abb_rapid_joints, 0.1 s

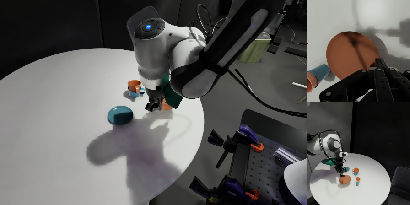R joints -4 24 2 -130 -36 148 32, 512 -53 58, -4 -29 -96, 3 96 -30, 3. Camera 344 403 537, 28 -67 -69, -88 -46 9
MoveAbsJ [-3.6,23.8,2.2,-130.4,-35.6,148.1,31.9], vmax, fine, tool0;
g_MoveTo 3.2;

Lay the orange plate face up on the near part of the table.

MoveAbsJ [-3.9,22.1,-0.2,-134.2,-38.3,151.5,34.9], vmax, fine, tool0;
g_MoveTo 0.0;
